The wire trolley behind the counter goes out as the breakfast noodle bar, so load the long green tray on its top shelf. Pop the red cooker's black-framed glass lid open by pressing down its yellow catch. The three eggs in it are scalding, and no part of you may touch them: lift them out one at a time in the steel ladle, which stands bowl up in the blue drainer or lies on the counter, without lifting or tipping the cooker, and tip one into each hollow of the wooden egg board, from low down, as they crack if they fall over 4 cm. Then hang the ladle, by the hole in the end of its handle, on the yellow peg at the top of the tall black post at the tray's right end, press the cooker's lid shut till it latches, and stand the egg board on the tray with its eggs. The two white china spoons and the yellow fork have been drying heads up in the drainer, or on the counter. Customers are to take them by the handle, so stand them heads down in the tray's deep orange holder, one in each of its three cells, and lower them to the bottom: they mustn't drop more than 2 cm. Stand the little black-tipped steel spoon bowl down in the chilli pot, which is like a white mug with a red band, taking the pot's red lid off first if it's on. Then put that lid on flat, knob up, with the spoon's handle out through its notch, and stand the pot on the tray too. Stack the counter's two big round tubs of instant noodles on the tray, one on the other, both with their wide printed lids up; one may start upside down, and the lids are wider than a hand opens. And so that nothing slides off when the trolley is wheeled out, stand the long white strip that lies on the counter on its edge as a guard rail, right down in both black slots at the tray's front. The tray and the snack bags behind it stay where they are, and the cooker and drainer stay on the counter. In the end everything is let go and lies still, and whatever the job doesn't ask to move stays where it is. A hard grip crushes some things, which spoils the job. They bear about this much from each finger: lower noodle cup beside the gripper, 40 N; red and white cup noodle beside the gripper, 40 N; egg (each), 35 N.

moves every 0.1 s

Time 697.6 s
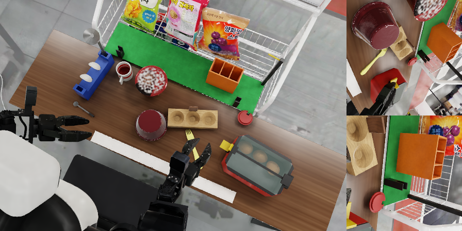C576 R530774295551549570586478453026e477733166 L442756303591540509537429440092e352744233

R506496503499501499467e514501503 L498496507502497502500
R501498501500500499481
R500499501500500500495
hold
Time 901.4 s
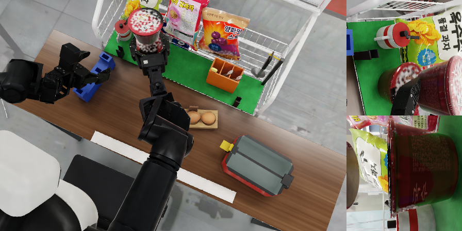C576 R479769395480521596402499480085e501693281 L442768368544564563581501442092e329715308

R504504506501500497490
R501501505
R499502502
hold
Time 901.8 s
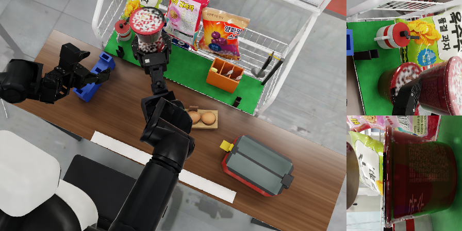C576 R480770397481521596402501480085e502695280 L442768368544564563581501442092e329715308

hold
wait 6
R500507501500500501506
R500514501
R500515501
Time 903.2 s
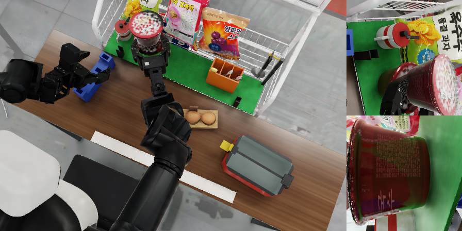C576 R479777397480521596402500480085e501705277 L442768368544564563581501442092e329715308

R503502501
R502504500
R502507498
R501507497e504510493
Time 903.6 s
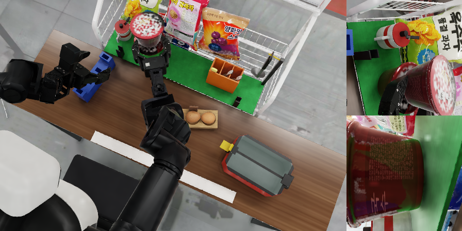C576 R479779397480520596402500480085e500707276 L442768368544564563581501442092e329715308

R501504498500500500514e505507494
R504503499499501500507
R502502500499501500506
hold
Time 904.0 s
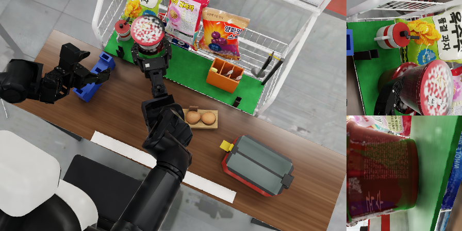C576 R479780397480521596402500480091e501709275 L442768368544564563581501442092e329715308

hold
hold
hold
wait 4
R503496488
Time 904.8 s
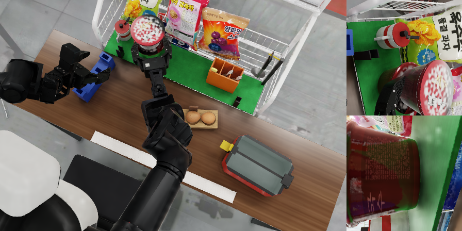C576 R480779396481521596402500481092e502707275 L442768368544564563581501442092e329715308

R505492477
R505482471
R502473469
R506470465498500503500e537462489
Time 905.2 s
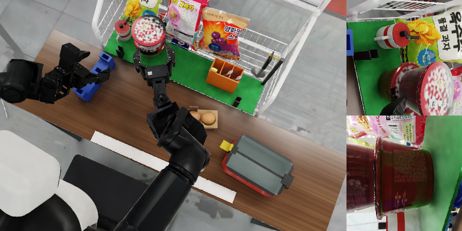C576 R483771385482521596402500481092e513696274 L442768368544564563581501442092e329715308

R509473461496502505500e539464483
R512485463493504509500
R510494466492504511500
R511501471493504510500
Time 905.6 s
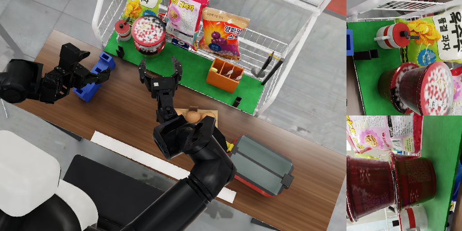C576 R490766371485528595402487488092e527685266 L442768368544564563581501442092e329715308

R511501471493504510500
R513500468492506511500
R513500471493505509500
R511500471493505509460
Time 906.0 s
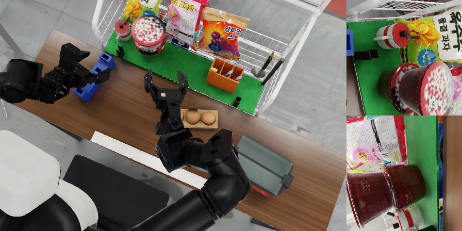C576 R496766359488536593404473498090e534680257 L442768368544564563581501442092e329715308

R514500469492506510460
R511500472493505510465
R512500472494506509482
R514500469493507510495
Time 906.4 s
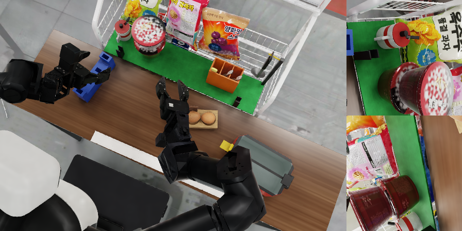C576 R502767347491543590409460510053e541677246 L442768368544564563581501442092e329715308

R512500471494507509500
R512500473494507509500
R514503470493508510500
R513502473494507508500
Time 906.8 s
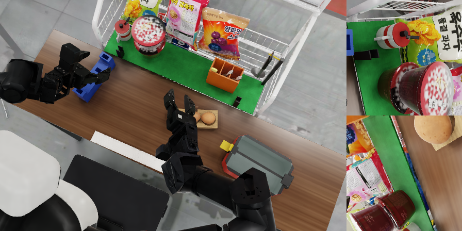C576 R508768335495551586416451524052e546674234 L442768368544564563581501442092e329715308

R511506474495507508500
R513510472494509509500
R512512474494508508500
R511512476495508508500
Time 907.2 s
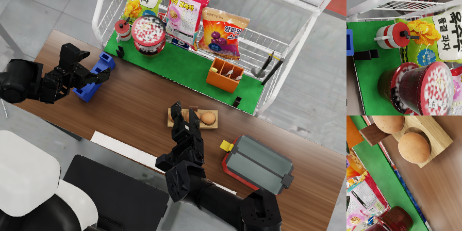C576 R513771326498557582425445536052e548674224 L442768368544564563581501442092e329715308

R512514476495509508500
R511515476495508507500
R505509486497504504500
R505508489497503503500
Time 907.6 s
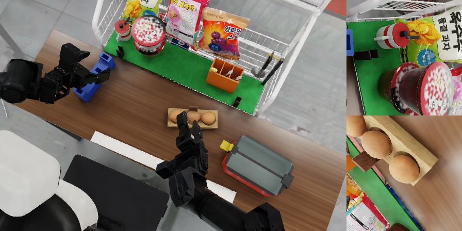C576 R518777317501562578435441548052e549676216 L442768368544564563581501442092e329715308

R505507489498504504500
R506507488498504504500
R504507490498503503500
R504506492498502502500
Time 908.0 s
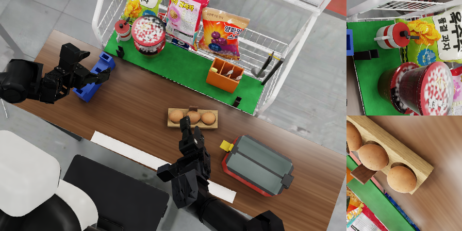C576 R520779313502565576440439553052e549676212 L442768368544564563581501442092e329715308

R503504494499502502500
R503504494499502502500
R503504494499502502500
R503505494498502502500
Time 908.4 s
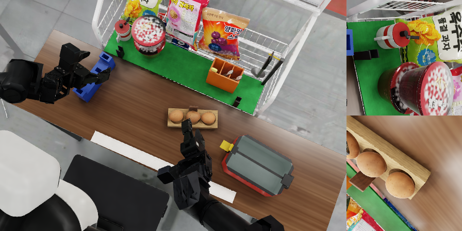C576 R521781311502566575443439555052e549677210 L442768368544564563581501442092e329715308

R503503496
R502501499500515515500
R502501499501529530500
R498498501503532536500
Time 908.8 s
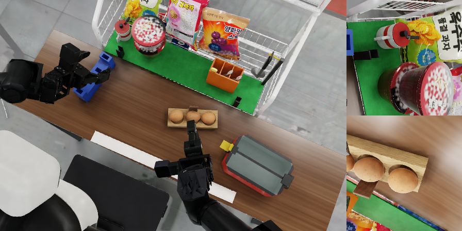C576 R521782309503567574481428567052e548679207 L442768368544564563581501442092e329715308

R498497502503532536500
R499497503503533536500
R499497504503533536500
R502498503502532535500
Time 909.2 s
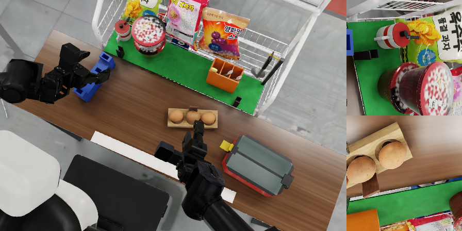C576 R519782309503567574551435556052e548681203 L442768368544564563581501442092e329715308

R505499502502533535500
R505500501502533535500
R504501500502533535500
R504501500502533536500
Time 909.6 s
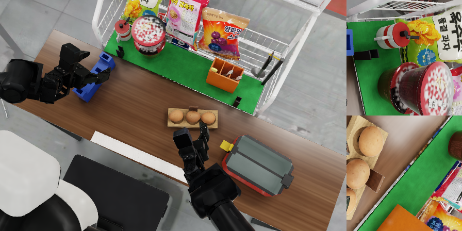C576 R520781310503567575592469524052e547682201 L442768368544564563581501442092e329715308

R504502499502533536500
R505503498500519520500
R503503498499505504500
hold
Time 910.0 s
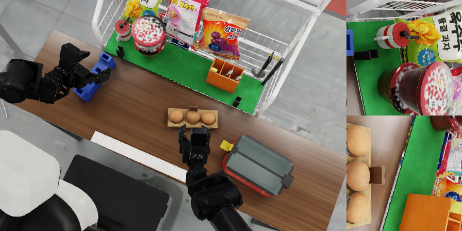C576 R521781310504567574600499495052e547683200 L442768368544564563581501442092e329715308

hold
hold
hold
R500506512
R501511524
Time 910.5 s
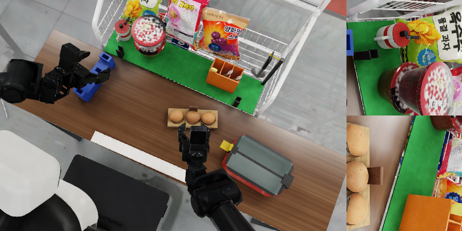C576 R520782311504567574600499496052e547683202 L442768368544564563581501442092e329715308

R502512530
R504512526
R503509518
R504508514
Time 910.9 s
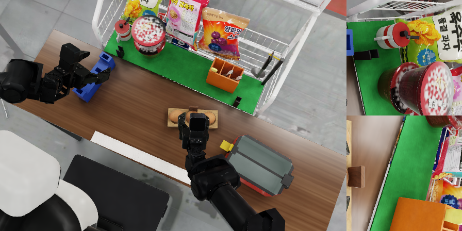C576 R520786322504567574600499496052e548685214 L442768368544564563581501442092e329715308

R503508512
R502507512
R502506509
R501504506
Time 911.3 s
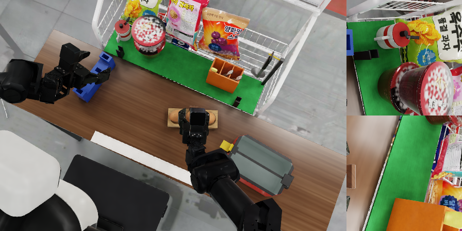C576 R521789327504567574600499496052e547687220 L442768368544564563581501442092e329715308

R501504505
R501505505
R501506506
R501506505
